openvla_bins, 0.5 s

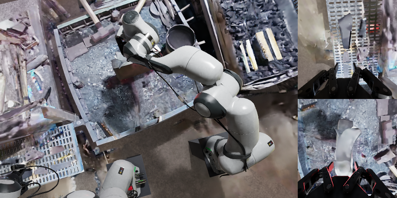R -74 -283 1084, 0 17 99, -38 -91 16, 78. L -614 391 907, -3 16 99, -25 -96 15, 58. Camera 1304, 0 -18 -98

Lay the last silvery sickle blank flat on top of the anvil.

131 131 74 128 128 127 223 128 128 128 128 128 128 164
